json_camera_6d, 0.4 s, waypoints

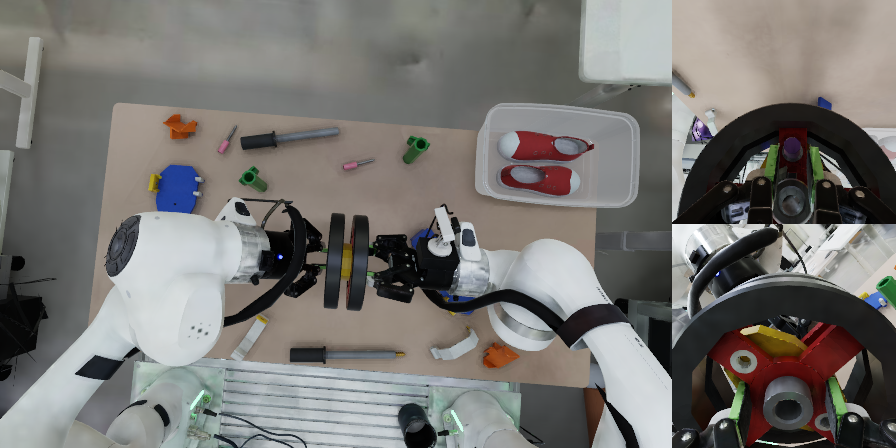R 36 68 606, -100 -9 0, 6 -67 74, 59. L -19 64 631, 63 9 77, 10 -99 4, 22. Camera 819, 0 -5 -100
{"right": {"position": [0.036, 0.068, 0.606], "rotation": [0.066, -0.733, -0.677, 0.058, -0.674, 0.736], "gripper": 0.059}, "left": {"position": [-0.019, 0.064, 0.631], "rotation": [-0.768, -0.048, 0.639, 0.098, -0.994, 0.042], "gripper": 0.022}}

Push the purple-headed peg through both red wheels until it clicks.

{"right": {"position": [0.035, 0.069, 0.607], "rotation": [0.062, -0.735, -0.676, 0.058, -0.673, 0.737], "gripper": 0.018}, "left": {"position": [-0.071, 0.059, 0.573], "rotation": [-0.769, -0.037, 0.638, 0.087, -0.995, 0.046], "gripper": 0.046}}
